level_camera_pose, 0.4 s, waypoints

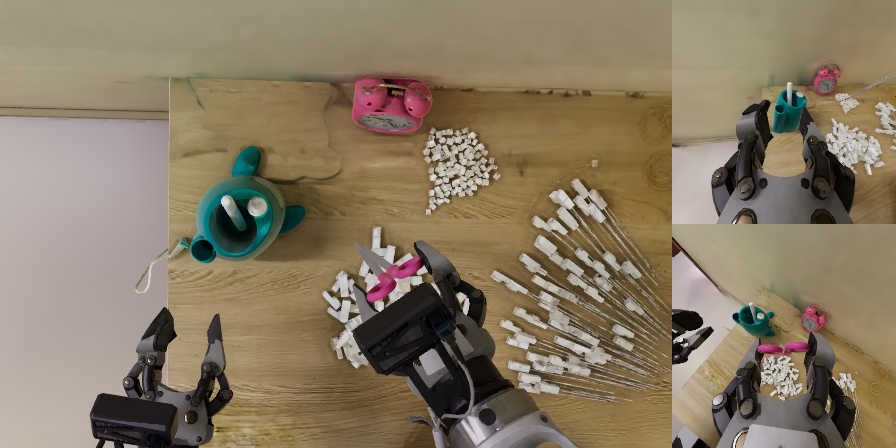R 110 680 -92, -42 59 69, 83 -7 56, 61. L -73 764 -152, 16 25 96, 98 -12 -13, 37. Camera 949, 9 99 -7, 100 -9 0
R528670227458559569583493556061 L482691212516525596598488487037

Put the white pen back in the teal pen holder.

R500664229459561568582491557020 L477689190516519597599497484055
